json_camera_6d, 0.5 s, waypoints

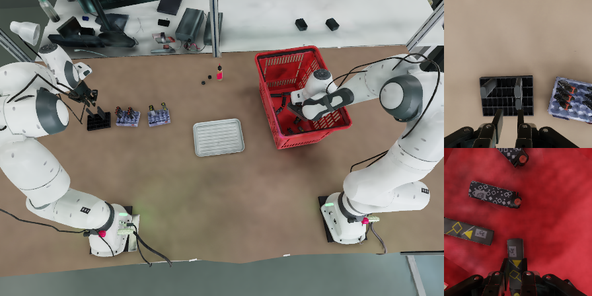R 419 -162 1321, 1 40 92, -73 -62 28, 19. L -660 -222 1226, -2 43 90, 99 -13 8, 22. Camera 1166, -1 -41 -91
{"right": {"position": [0.419, -0.162, 1.321], "rotation": [-0.683, 0.671, -0.287, -0.730, -0.623, 0.280], "gripper": 0.019}, "left": {"position": [-0.660, -0.222, 1.226], "rotation": [-0.157, -0.891, 0.426, 0.987, -0.134, 0.085], "gripper": 0.022}}

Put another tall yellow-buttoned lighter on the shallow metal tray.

{"right": {"position": [0.418, -0.196, 1.241], "rotation": [-0.684, 0.670, -0.289, -0.729, -0.624, 0.282], "gripper": 0.000}, "left": {"position": [-0.650, -0.220, 1.148], "rotation": [-0.072, -0.910, 0.409, 0.997, -0.070, 0.020], "gripper": 0.022}}
